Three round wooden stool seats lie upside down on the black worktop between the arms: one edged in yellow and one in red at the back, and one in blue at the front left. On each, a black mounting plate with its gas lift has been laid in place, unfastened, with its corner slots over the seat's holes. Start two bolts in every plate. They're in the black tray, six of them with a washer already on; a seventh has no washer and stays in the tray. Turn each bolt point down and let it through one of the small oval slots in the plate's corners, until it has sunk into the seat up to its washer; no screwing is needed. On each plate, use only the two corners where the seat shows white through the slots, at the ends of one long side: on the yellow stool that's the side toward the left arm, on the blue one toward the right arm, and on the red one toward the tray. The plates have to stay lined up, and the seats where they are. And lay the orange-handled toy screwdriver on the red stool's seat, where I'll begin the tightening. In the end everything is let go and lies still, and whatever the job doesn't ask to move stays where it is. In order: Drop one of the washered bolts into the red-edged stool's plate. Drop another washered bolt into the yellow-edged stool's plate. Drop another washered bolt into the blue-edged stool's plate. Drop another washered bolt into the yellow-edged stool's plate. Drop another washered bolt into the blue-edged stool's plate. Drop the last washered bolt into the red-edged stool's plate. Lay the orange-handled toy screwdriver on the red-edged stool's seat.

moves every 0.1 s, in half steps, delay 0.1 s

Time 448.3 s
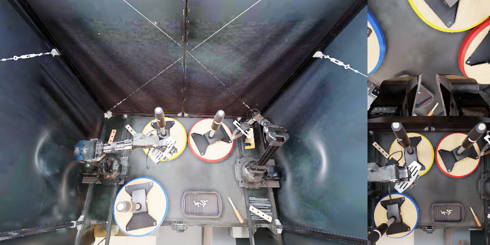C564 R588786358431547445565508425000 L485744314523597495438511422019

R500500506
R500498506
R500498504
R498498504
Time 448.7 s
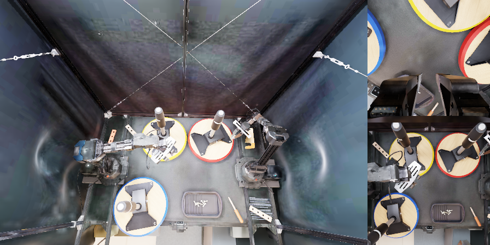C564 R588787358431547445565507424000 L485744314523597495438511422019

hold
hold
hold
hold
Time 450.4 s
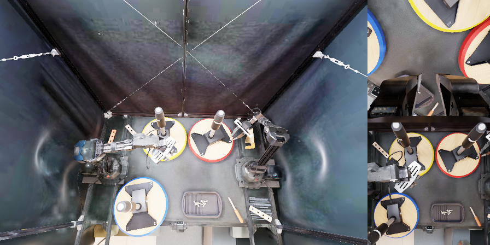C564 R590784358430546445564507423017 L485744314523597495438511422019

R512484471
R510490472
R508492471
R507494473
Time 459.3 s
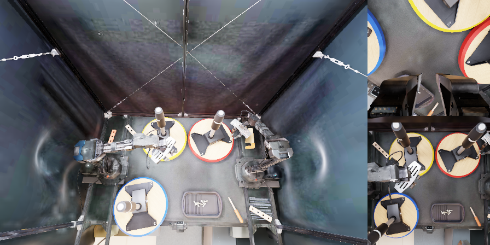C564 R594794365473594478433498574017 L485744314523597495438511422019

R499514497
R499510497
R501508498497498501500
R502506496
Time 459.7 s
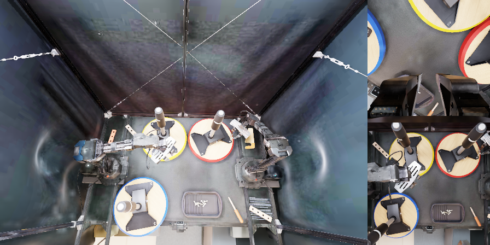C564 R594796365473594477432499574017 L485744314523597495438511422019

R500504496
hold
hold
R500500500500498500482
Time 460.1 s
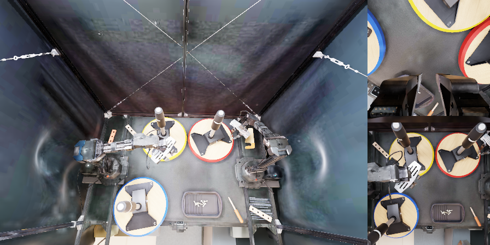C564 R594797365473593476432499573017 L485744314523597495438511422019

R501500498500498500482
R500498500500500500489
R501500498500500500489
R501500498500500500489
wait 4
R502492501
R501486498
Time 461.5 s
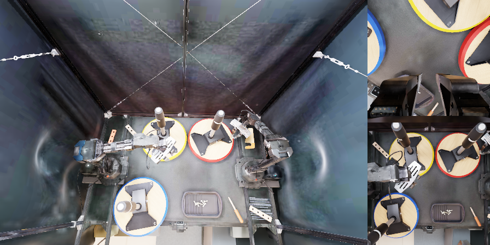C564 R594793364473593475431499572011 L485744314523597495438511422019

R498474506522476514490
R499480502524472515490
R499488497525470517490
R498490495525468517490
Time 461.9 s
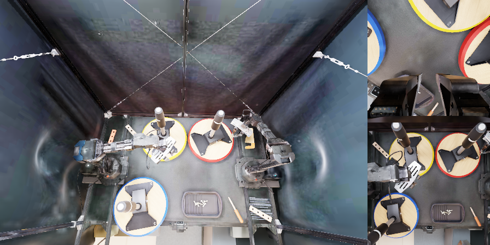C564 R593788365469594482420485558011 L485744314523597495438511422019

R498492495525470517490
R498492495525470517490
R499494497525470517490
R498496495525470517490
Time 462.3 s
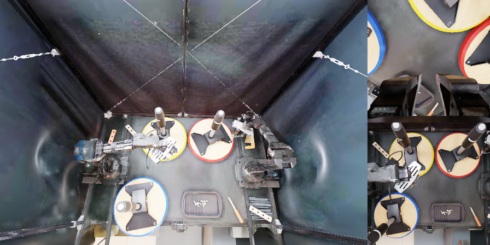C564 R592786364461592491412466532011 L485744314523597495438511422019

R497496497525470517490
R497496497523472518490
R497496497525470519490
R498496495525470519490
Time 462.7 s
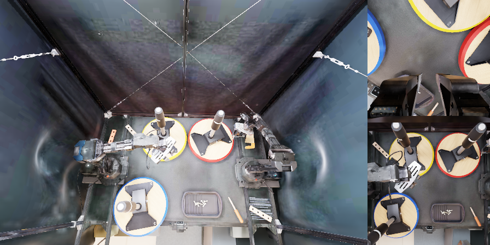C564 R592786364454589495411454509011 L485744314523597495438511422019

R495496496525472519490
R495498496523472518490
R496498494523470518490
R495496496523470518490
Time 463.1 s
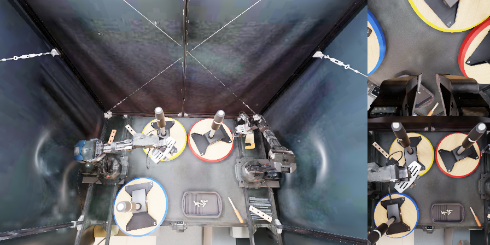C564 R591785364445584499418446482011 L485744314523597495438511422019

R496498494522470520490
R494500493522470520490
R495502491520470519490
R494502493520470519490
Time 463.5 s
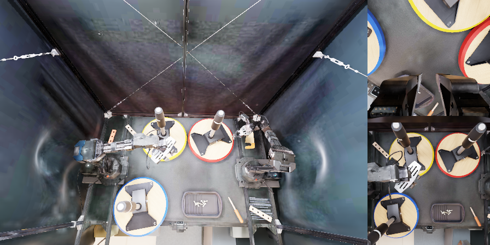C564 R591784363437578500431443456011 L485744314523597495438511422019

R492502492519470521490
R494500493519470521490
R495500491520470519490
R494500493520470519490
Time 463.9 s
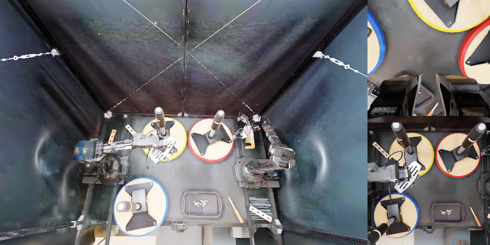C564 R590783362429571496449445434011 L485744314523597495438511422019

R494500493522468520490
R493500495522468520490
R494498498521470522490
R497498501522470520490
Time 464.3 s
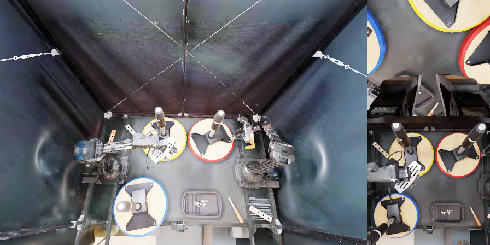C564 R589784360424564490471452417011 L485744314523597495438511422019

R497496503519474517490
R497496503513480514490
R498498504507490509490
R498498504502496505490
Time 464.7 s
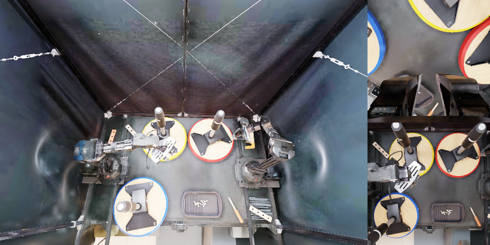C564 R589784360420558484490461408011 L485744314523597495438511422019

R500498504
R499496502
R499498502
hold
hold
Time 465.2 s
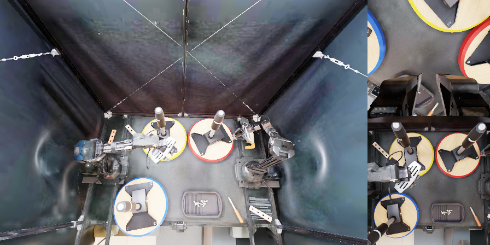C564 R589783360420558484491461408011 L485744314523597495438511422019

hold
hold
hold
hold
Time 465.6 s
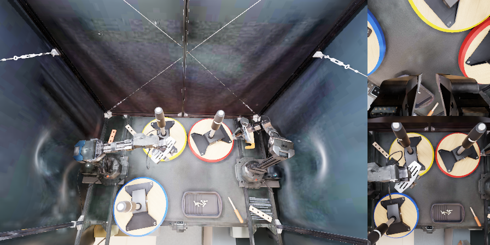C564 R589783360420557484491461408011 L485744314523597495438511422019

hold
R499492493505496504490
R495484487508492506490
R494484484517484511490
R494484484525478513490
R495492487526476515490
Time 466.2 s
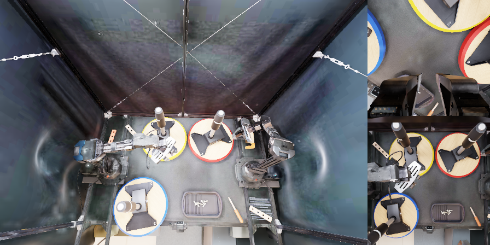C564 R588781359418554483499468405011 L485744314523597495438511422019

R498498490526476515490
R498504495526476515490
R498506495523476516490
R498510499524476515490
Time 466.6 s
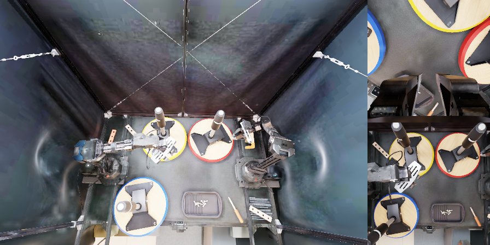C564 R588781358416550479517487402011 L485744314523597495438511422019

R500514500524476515490
R500512500516484509490
R499512497508490506490
R499514497505494504490
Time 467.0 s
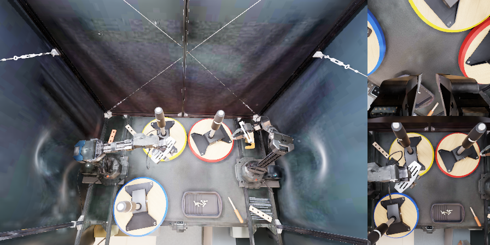C564 R588783359415546475529503404011 L485744314523597494438511422019

R499516497505494504490
R500518500506494502490
R500514500
R499508497
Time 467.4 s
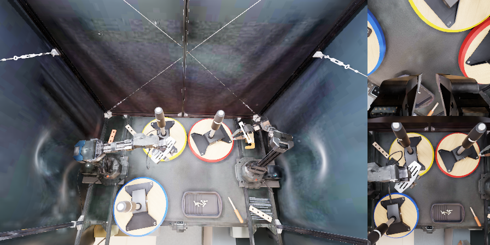C564 R588785359414545474533508406011 L485744314523597494438511422019

R500502496
R500502496
R500502496
R500502496
R500502496
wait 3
R498506495492500503490
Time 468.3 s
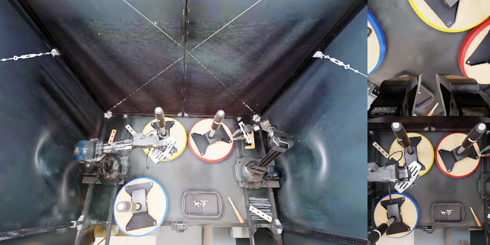C564 R588786359415545474533508406011 L485744314523597494438511422019

R497514492486500503490
R497514492483502504490
R497512492484502502490
R497510492488500502490
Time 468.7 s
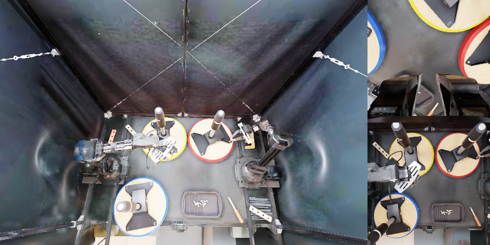C564 R588788358414542471533502405011 L485744314523597494438511422019

R497508492490500502490
R498508495492500503490
R496508494492498503490
R497506497493500501490
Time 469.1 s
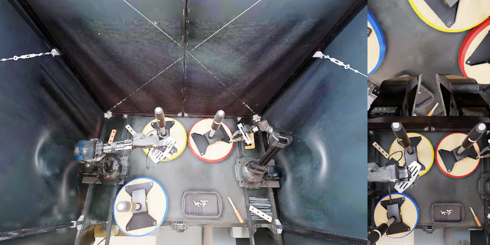C564 R588790357413540470532498405011 L485744314523597494438511422019

R497506497
R498506495495500502490
R498506495495500502490
R498506495495500502490
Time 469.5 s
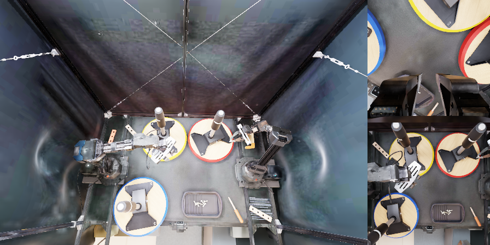C564 R588791357413538468532495405011 L485744314523597494438511422019

R496506494493498501490
R497504497
R497502497
hold
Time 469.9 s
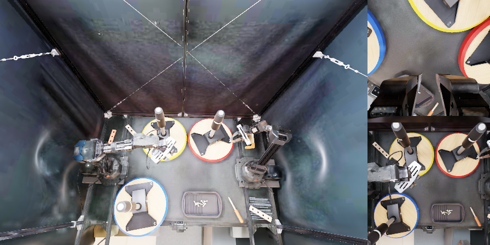C564 R588792357413537468532493405011 L485744314523597495438511422019

hold
R498498495
hold
R497498497
R497498497
R497498497
hold
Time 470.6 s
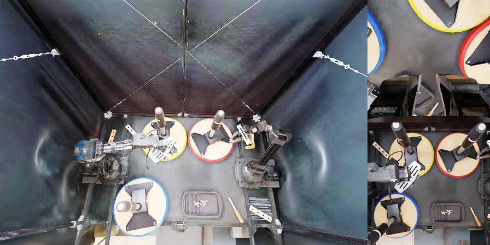C564 R587792357413537468532493406011 L485744314523597495438511422019

hold
R499500497499500502514
R499500497499500502508
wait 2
R503502503
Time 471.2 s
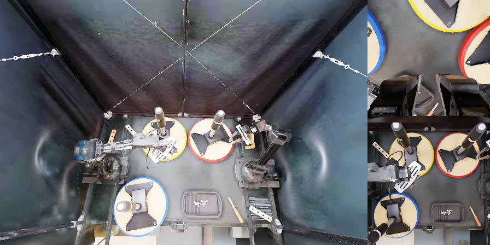C564 R587792356413536466534492406019 L485744314523597495438511422019

hold
hold
hold
hold
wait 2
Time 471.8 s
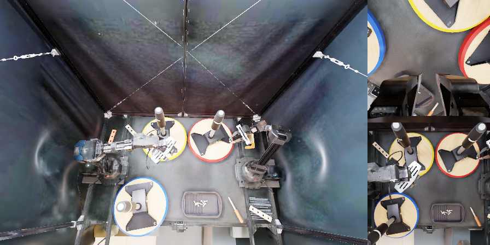C564 R587792356413536467533493406019 L485744314523597495438511422019

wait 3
R502490501 L510494487501504498500
R504480500 L517490470500508496500
R504466495500496500500 L534502451499512497500
R499458491501492498500 L542518442497512501500
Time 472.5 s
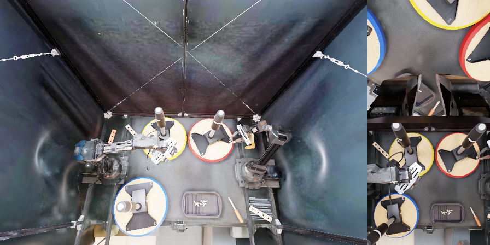C564 R588790356413535466533492406019 L487743310524597494435511425019

R498454490503490499500 L546528437498512504500
R489452480503488499500 L548532438498512504500
R481448473503486499500 L545538439498512504500
R476448468503484499500 L544538443498510504500
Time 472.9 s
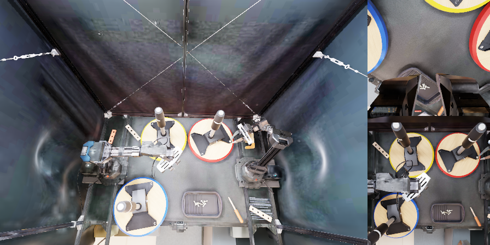C564 R587783353414535463537492407019 L494749300521597492429509430019

R477458466501488498500 L544538443497510503495
R477468466501490498500 L544542443498510506495
R480474470501492498500 L543540444498508504500
R486482481 L544540443498508504500
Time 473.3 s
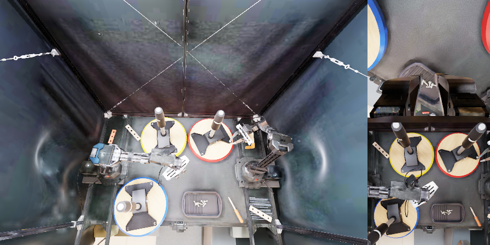C564 R584777348417536457543492410019 L501757291517598489425506434015

R492488492 L544540443497508501500
R494494498 L541540444497506501500
R494496498 L541540444497506501500
R496496498 L543544444497506501500
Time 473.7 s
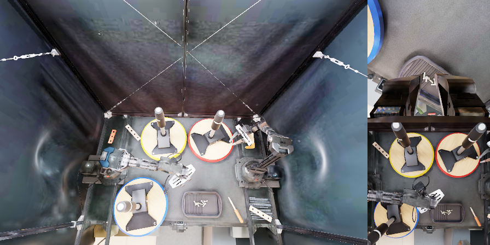C564 R583776346417536456544492410019 L508765281513598488421503438015

R496496498 L541542444498506499500
R496496498 L541542444498506499494
L542540442497506497494
L540542445
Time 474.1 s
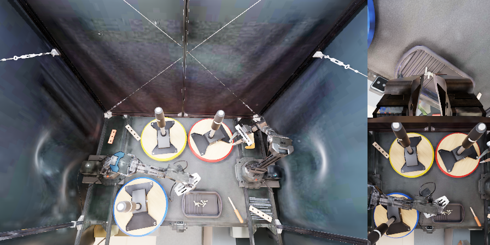C564 R582775346418536456544492411019 L515775272512598487419502442010

L540540447497504497500
L540542447497504497500
L539544449497504497500
L537542448495504496500
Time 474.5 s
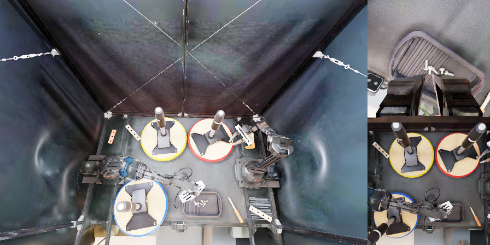C564 R582775346418536456544492411019 L521785263511598486417502444008

L534536456495502496500
L529528462498502495500
L524522469
L519510475
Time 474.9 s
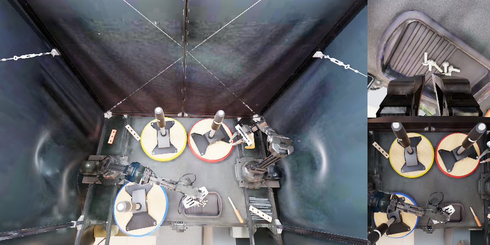C564 R582775346418536456544492411019 L526794256512598485416501446008

L517504485
L512504488497500497500
L511502489
L510502491
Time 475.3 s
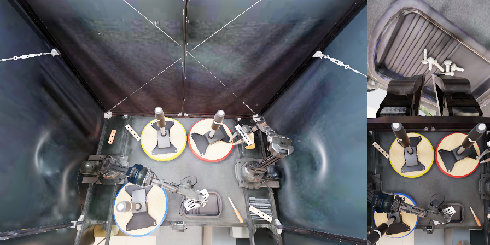C564 R582775346418536456544492411019 L528798254512598485416502446008

L510500491
L509498489
L510498487
L508490491
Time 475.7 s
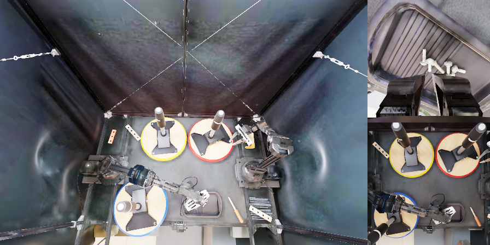C564 R582775346418536456544492411019 L529801253512598485416501446008

L506486492
L507484494
L505484493
L505482493
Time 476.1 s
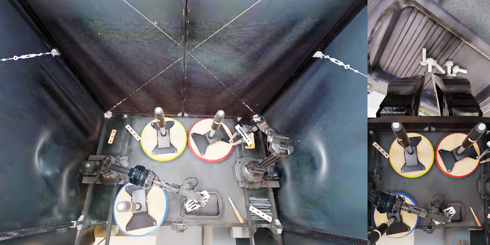C564 R582775346418536456544492411019 L529802252512598484416502446008

L504482495
L504484495
L503486497
L503486499
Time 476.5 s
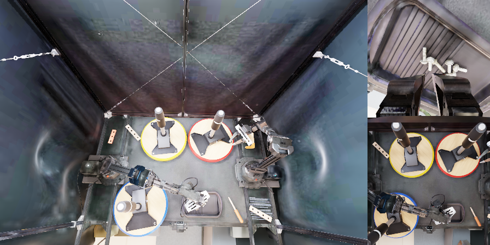C564 R582775346418536456544492411019 L529802252512598484416502446008

L503488499
L503486499
L500490500
L500492500
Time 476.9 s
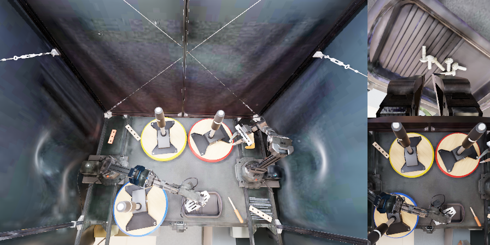C564 R582775346418536456544492411019 L529801252513598484416502446008

L500494500
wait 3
L497516501501502503500
L499526502
L499524502
L497534503502502505500
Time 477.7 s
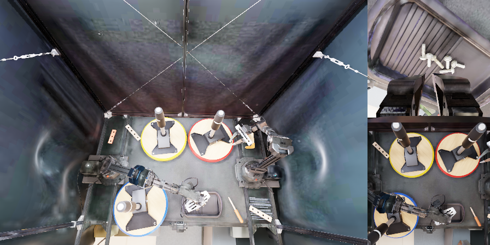C564 R582775346418536456544492411019 L530800252514598483416503446008

L494542504503502508500
L497546503504502506500
L497540503
L499538502
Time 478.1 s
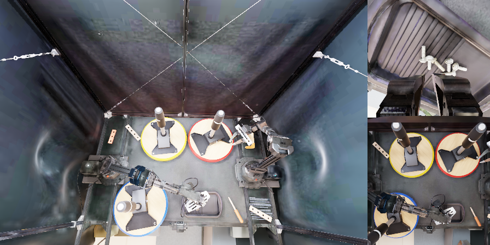C564 R582775346418536456544492411019 L530802252513598484416502446008

L497540503
L495540502502502505500
L494540504501502507500
L494538504501502507500
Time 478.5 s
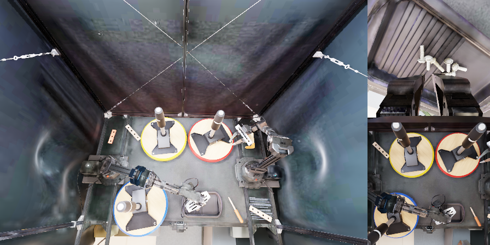C564 R582775346418536456544492411019 L530804251513598484416502446008

L496532505
L498526506
L497524503
L498524506
L498524506
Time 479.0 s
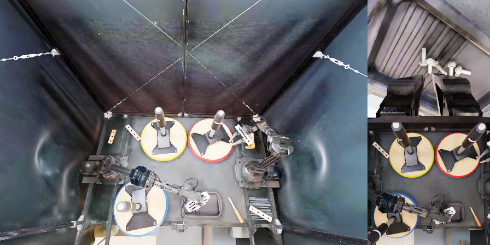C564 R582775346418536456544492411019 L530806251512598484415501447008

L498518504
L499510502
L500508504
L498508504
